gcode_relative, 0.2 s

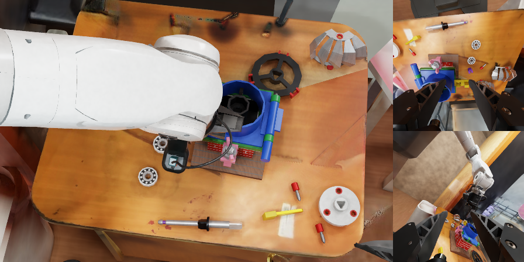R 204 -189 215, 37 93 8, 69 -33 64, 51. L 432 15 164, 27 -4 -96, 24 97 3, 50. Camera 95 19 924, 39 -1 -92, -2 -100 0

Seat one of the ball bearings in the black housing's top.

T1 G91 G1 X0.0 Y0.0 Z0.0 A0.0 B0.0 C0.0 S51.0
T2 G91 G1 X1.4 Y9.1 Z-8.5 A-0.1 B0.1 C0.0 S50.4
